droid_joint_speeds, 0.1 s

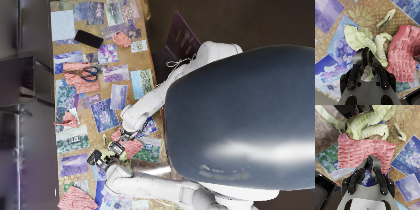R joints -69 -77 51 -103 -70 -9 77, 377 -1 48, 29 37 -88, 79 -62 0, 0. L joints 71 -92 -77 -91 84 -23 -73, 458 99 38, 38 -27 -88, -59 -81 0, 0. Camera 204 12 1002, 0 -20 -98, -100 2 0

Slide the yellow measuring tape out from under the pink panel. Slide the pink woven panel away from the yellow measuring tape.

[0.13, 0.15, -0.21, 0.07, 0.16, 0.20, -0.15, 1.00, 0.01, -0.01, 0.03, 0.05, 0.04, 0.02, 0.07, 1.00]
